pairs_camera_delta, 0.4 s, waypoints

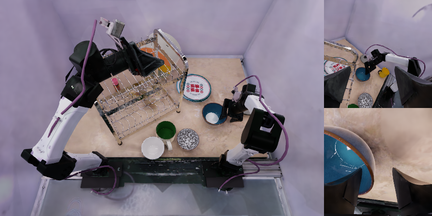R 364 58 1012, -16 24 96, 96 24 10, 59. L -27 -163 579, 85 -49 18, 42 45 -79, 88. Camera 955, 0 -49 -87

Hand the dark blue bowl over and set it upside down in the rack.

R: position x=-4 y=-3 z=+0 rotation rx=+0.5 ry=-0.8 rz=+1.5 grip=-19 | L: position x=+0 y=-1 z=+1 rotation rx=+0.1 ry=+0.0 rz=-0.3
